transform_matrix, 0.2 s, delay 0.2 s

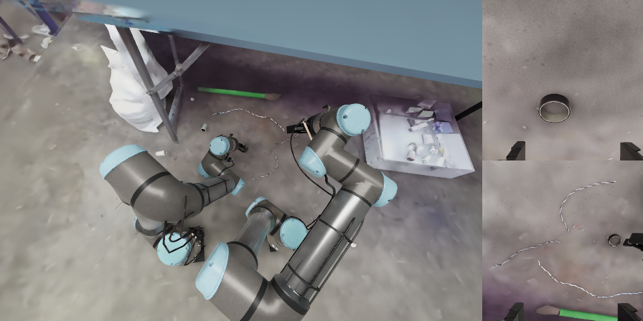R 371 -294 423, 47 1 -88, -1 100 1, 88. L 506 -71 94, 46 -34 -82, 59 81 0, 87. Camera -12 22 1068, 39 -9 -92, -12 -99 5
right matrix: -0.881 -0.012 0.474 0.371 -0.008 1.000 0.011 -0.294 -0.474 0.006 -0.881 0.423; gripper: 0.088
left matrix: -0.664 0.592 0.456 0.506 0.488 0.806 -0.336 -0.071 -0.566 -0.001 -0.824 0.094; gripper: 0.087

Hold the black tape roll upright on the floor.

left matrix: -0.637 0.628 0.446 0.493 0.517 0.778 -0.357 -0.088 -0.571 0.003 -0.821 0.069
